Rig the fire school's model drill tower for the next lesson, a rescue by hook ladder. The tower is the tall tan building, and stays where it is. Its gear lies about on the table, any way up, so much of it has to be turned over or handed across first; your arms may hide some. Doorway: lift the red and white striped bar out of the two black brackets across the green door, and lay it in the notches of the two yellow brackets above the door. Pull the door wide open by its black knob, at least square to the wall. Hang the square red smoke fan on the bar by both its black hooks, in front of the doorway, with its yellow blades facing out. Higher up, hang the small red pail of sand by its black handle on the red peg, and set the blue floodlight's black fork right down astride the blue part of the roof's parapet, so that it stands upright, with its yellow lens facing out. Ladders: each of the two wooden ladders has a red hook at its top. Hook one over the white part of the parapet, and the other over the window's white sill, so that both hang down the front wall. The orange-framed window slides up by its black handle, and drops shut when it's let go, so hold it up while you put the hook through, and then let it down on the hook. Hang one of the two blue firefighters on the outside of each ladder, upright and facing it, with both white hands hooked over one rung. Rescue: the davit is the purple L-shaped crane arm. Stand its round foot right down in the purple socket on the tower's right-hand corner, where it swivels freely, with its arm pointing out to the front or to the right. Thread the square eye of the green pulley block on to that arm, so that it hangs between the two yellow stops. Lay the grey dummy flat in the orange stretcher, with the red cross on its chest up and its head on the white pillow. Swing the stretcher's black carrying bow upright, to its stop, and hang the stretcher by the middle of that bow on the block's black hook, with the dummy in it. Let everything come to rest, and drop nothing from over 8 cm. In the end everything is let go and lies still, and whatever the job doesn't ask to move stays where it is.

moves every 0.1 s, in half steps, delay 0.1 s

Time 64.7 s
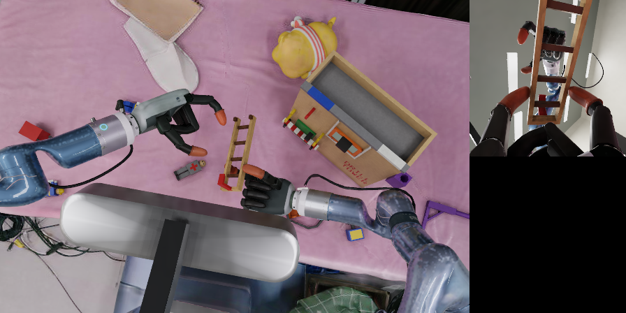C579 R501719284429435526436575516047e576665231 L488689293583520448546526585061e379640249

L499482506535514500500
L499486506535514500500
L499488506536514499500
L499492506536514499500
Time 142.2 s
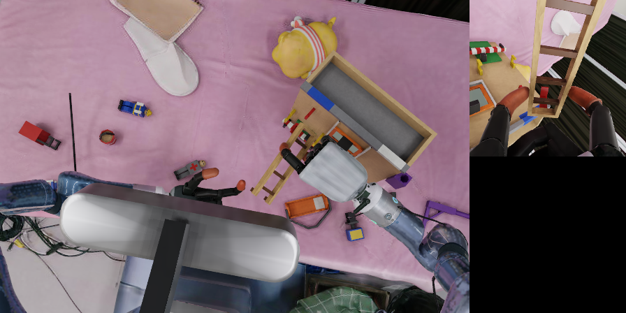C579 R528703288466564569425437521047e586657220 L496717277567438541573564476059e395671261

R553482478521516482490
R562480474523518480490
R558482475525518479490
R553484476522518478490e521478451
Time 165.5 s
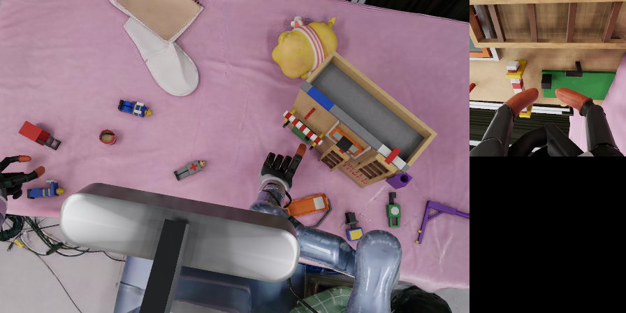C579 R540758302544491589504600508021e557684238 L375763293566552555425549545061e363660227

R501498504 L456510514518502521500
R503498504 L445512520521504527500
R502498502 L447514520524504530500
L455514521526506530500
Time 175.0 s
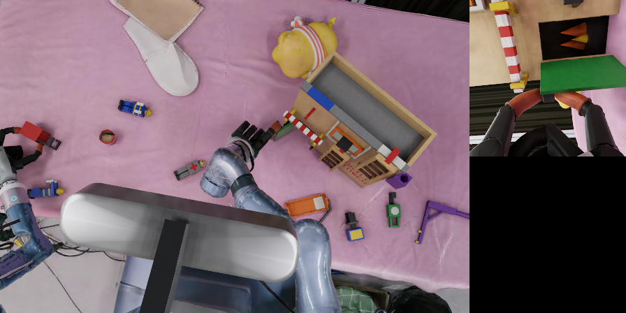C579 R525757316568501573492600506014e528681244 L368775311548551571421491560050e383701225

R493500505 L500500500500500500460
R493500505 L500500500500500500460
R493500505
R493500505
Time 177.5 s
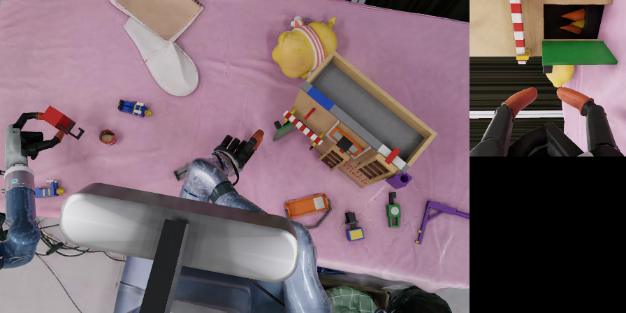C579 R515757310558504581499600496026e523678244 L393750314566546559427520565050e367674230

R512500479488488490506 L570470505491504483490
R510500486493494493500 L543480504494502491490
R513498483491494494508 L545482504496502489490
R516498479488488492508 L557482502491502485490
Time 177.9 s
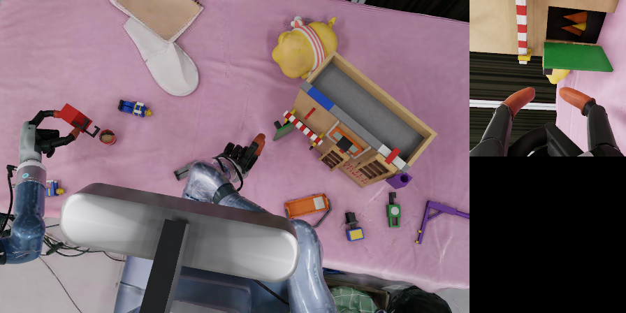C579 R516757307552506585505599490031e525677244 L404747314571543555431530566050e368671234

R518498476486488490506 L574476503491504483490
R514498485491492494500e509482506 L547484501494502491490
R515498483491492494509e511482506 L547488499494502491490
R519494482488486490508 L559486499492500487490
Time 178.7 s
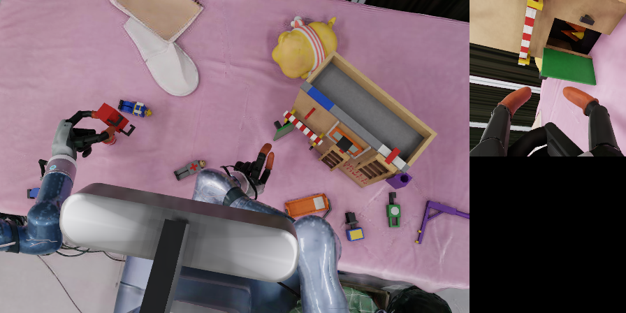C579 R520756299536515592520595476041e531673246 L426742313580537548440550562050e373668244

R528498475486486488506 L577486496489502484490
R521498482491492494500 L550492497492502489490
R519498482490492492508 L550494497492502489490
R523498480488488490508 L564496492490500488490
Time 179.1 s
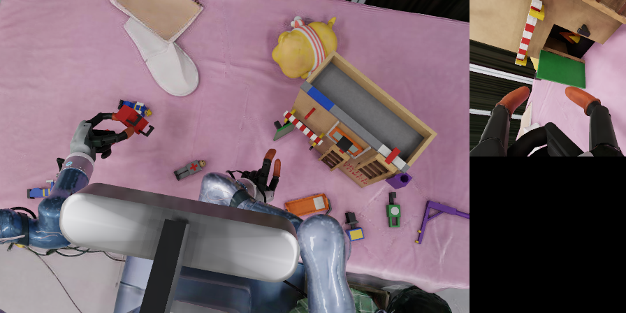C579 R523756295528521594528591471046e534672246 L438740311583533544445559559050e377667249

R528498475486486488506 L578494492489502486490
R523498482490492492500 L550496497492500489490
R523498483490492492500 L548498497492500489490
R525498479486486490500 L562500493490500488490
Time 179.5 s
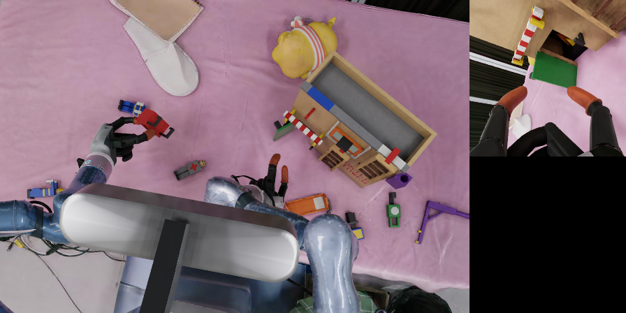C579 R526756292520528594537587467050e537671247 L450740310586530542450567555050e383668254

R530498474486486488500 L575498488487502486490
R523498482490492492500 L550498495492500491490
R523498482490492490500 L550500493492500491490
R528498476486486488500 L561504491488500488490
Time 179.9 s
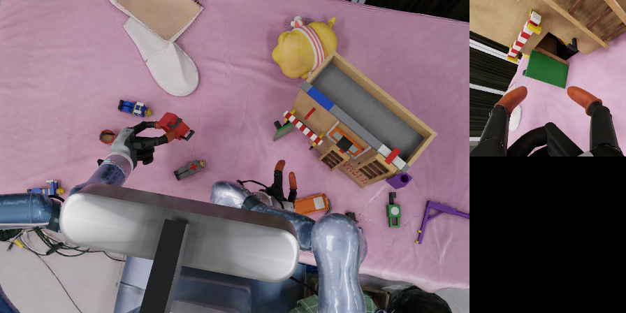C579 R530756288512535593546581464050e539669247 L462740308588526539456575550050e389670258

R532498474484484489500 L569502489487502486490
R536496473485484486500 L569504487487502486490
R537498471483482485500 L572506485485500486490
R532500474486486488500 L563504488488500490490
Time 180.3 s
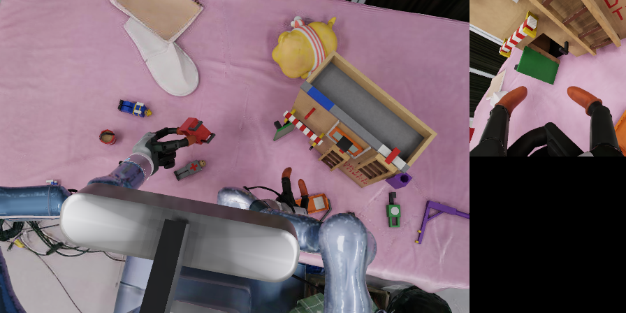C579 R534756284505543590556573462050e542668247 L473742305590523536462581544050e395672261

R534498473485486486500 L561504489490500490490
R537498469481480485500 L567508486488500488490
R532498476486488488500 L553506488490500490490
R534498475485486486500 L553506488490500490490
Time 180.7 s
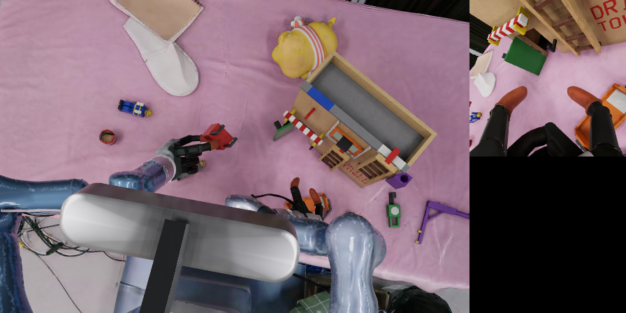C579 R540756278496555584569562463050e545666246 L487744302592519534468588535050e403675263

R539500468481478483500 L563512488486500490490
R532498476488488488500 L549506489490502492490
R531498478488488488500 L541504490492500491490
R537500471481478485500 L549510491488500492490
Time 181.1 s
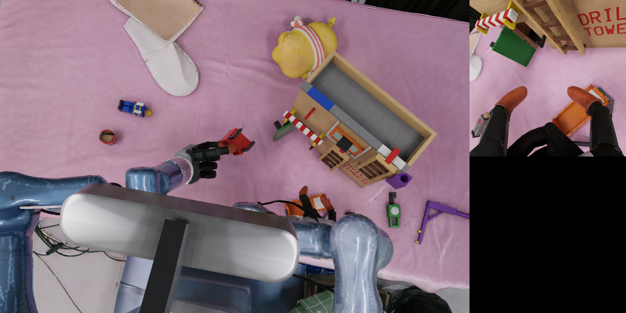C579 R546756273491564576579552466050e547665246 L496746300593517532473592529050e410677264

R548500463476476482500 L562512484486500490490
R548500465478476482500 L561512487488500490490
R547500467478476482500 L555512488488500490490
R547502467478474480500 L549510491488500490490
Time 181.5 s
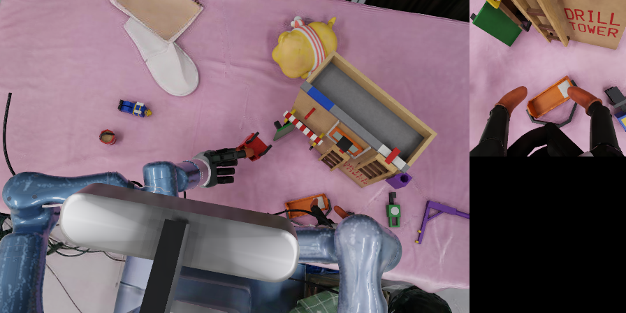C579 R553757266486577562590537475050e549664246 L507749297594515530479595521050e417680264

R545502469478474482500 L547510491488500492490
R545506467478474482500 L547510491488498492490
R543506470478476482500 L544510494490500492490
R543508468478476482500 L538510497491500494490
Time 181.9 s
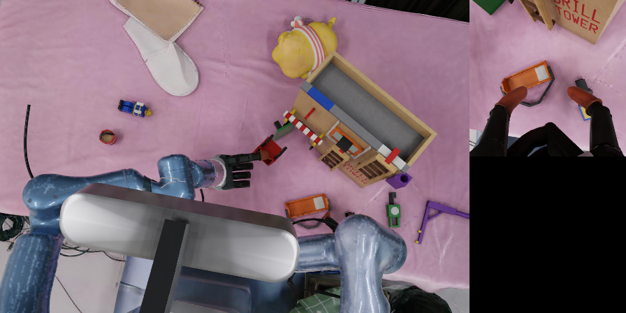C579 R562758260486588545597521489050e550664245 L516751295595512529484598513050e424683264

R539512470478474482500 L535508502491498494490
R539514468476474480500 L537506501491500494490
R536518473478474482500 L533508504491500494490
R534522475478474482500 L531506504491498494490
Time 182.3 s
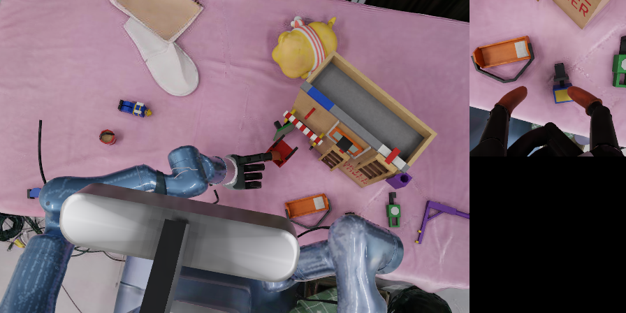C579 R569761254491596528599508506050e549667245 L522754296596511528487599507050e429684263

R519514484488486490500 L521502502493498497490
R511518492490490492500 L516498507
R511524496488486490500 L512500512
R509522496490488492500 L510500510
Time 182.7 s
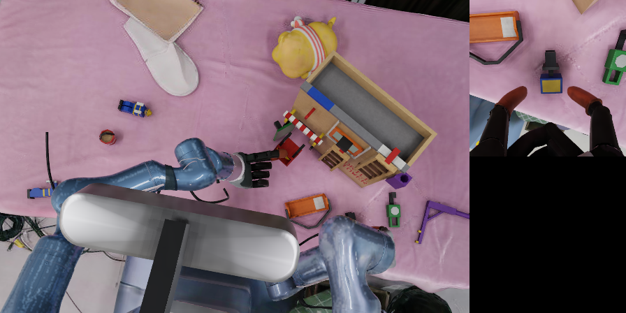C579 R573765252496599516598501519050e547671245 L526754297596510527488599504050e434684262

R506518497497496496500 L511498506
R502518500 L509498506e509488504
R502516500 L509498504e507486505
R502512502 L505498507
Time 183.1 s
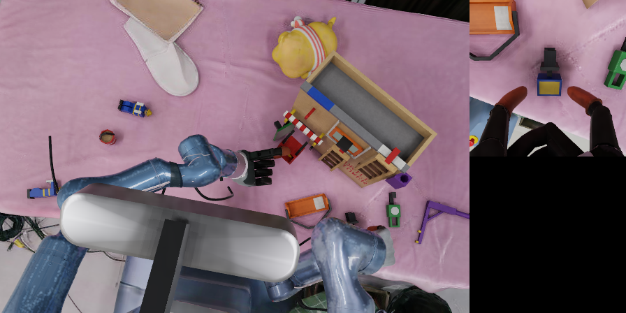C579 R573769252498599513597499522050e545675245 L528755298596510528488599503050e437683262

R504510499 L503498506
R502510502 L503498506
R502510500 L505498505
R502508500 L507498505
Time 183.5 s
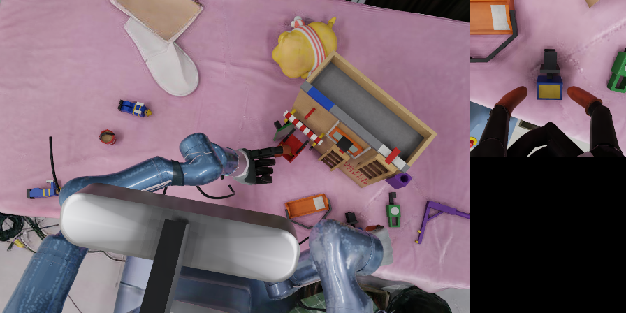C579 R573771252498599513597499522050e545677244 L528754299596510528488599503050e438682262

R504504499 L504500501
R504502499 L502498502
R504500499
hold
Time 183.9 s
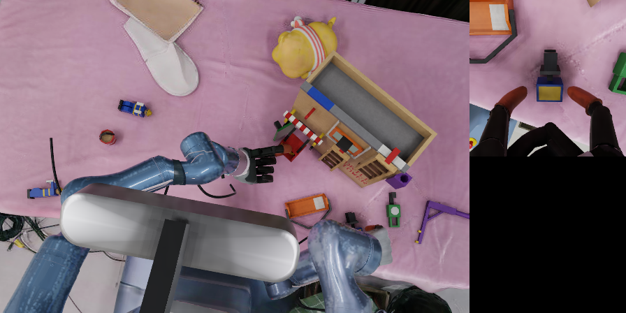C579 R573772252498599513598499522050e544677244 L529754299596510528488599503050e438682262

R504498499
R504498499
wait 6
L505502503
L508500509
L509498506
L509498506500498498490
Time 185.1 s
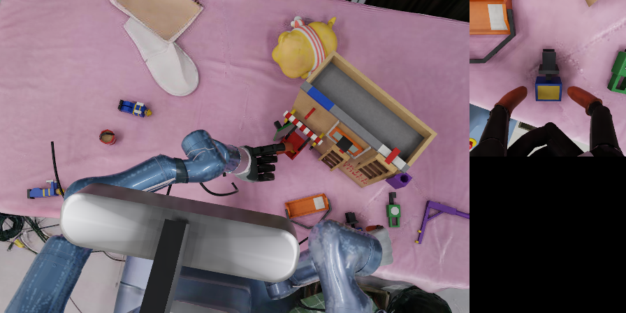C579 R574772252498599513598499522050e545677244 L530754301595510528489599503050e440681262

L509500506
L512500508
L509500506
L509498506
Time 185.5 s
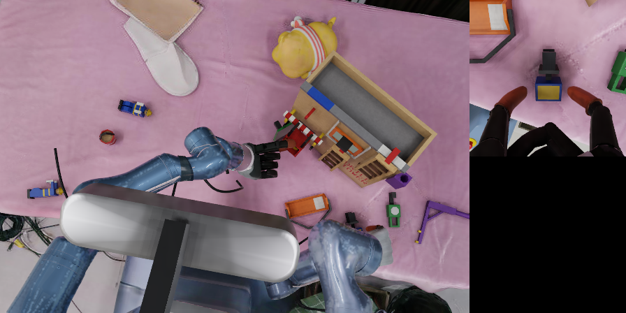C579 R574772252498599513598499522050e545677244 L531754302595509529489599503050e443681261

L510498508498498500490
L512500508
L509500502
L507500505
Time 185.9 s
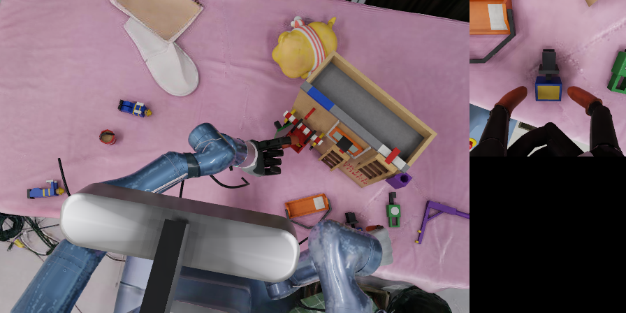C579 R574772252498599513598499522050e545677244 L533754304595510530489599503050e447680260

L509500506
L507500503
L504500497
L502504500502500498490
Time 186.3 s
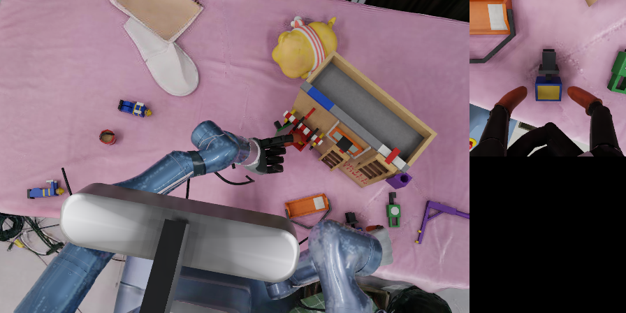C579 R574772252498599513598499522050e545677244 L534754305595510530489599503050e450679259

L502506500503500495490
L500510500507500493490
L500512502507500493490
L500514502507500495490e486506503
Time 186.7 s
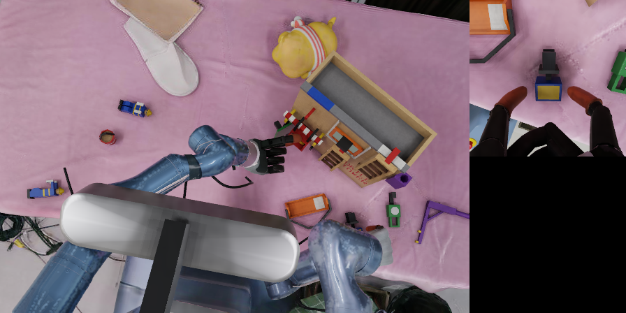C579 R574772252498599513598499522050e545677244 L535755306595505530493600505050e447682259

L502512502507500495490e489504504
L500510502509502494490
L500510502509500494490
L502510500505500495490
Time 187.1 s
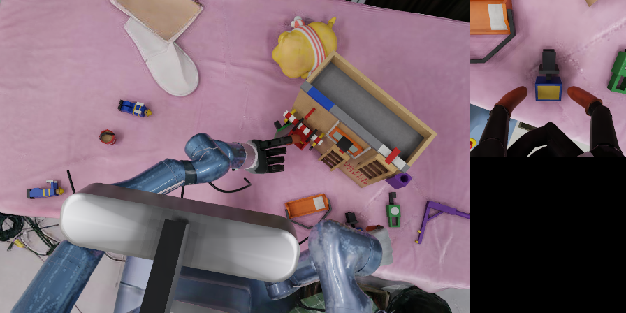C579 R574772252498599513598499522051e545677244 L535758306595499531498599511050e445684259

L502508500505502495490
L500504502
hold
hold
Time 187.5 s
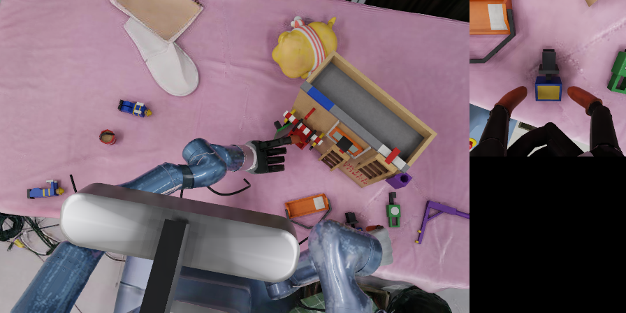C579 R574772252498599513598499522051e545677244 L535759307595495530500599514050e444686258

hold
R502504498
R501508496498502498500
R501512496
R497514496
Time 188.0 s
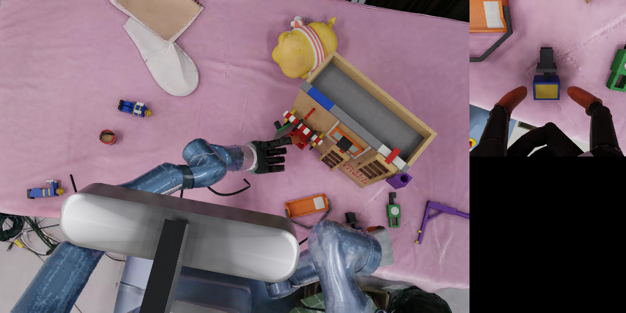C579 R574772251499599513598498521051e545678244 L535759306595495530500599514050e444686258

R497514496
R498512500
R498512500
R496514503
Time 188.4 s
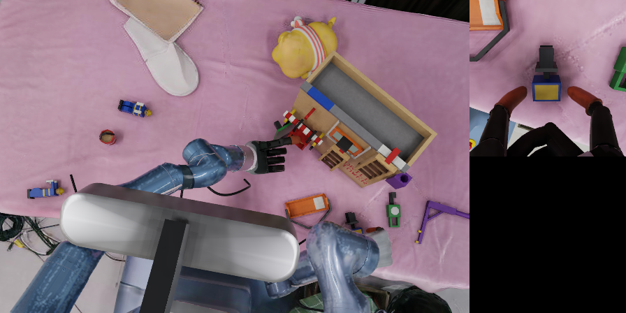C579 R574774251499599513598498521051e544680243 L535759306595495530500599514050e444686258

R496514501
R496514503
R498514500
R496510503
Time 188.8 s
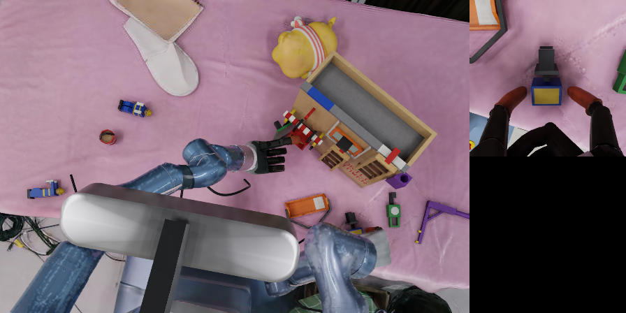C579 R574777251499599512598498521051e544681243 L535759306595495530500599514050e444686258

R498506500498500500460
R498504500498500500460
R496502501500500502469
R496502501500500502469
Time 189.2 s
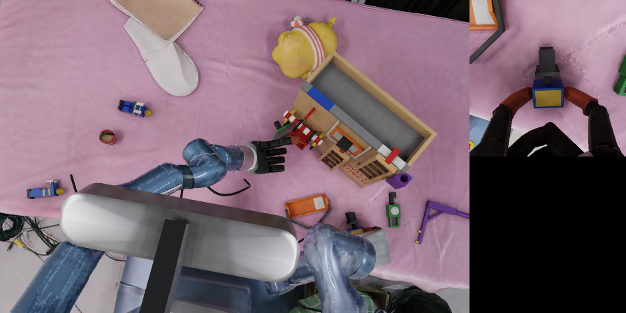C579 R575777251499599512598498521036e544682243 L535759306595495530500599514050e444686258

R496502501500500500469
R496502501
R496502499
hold
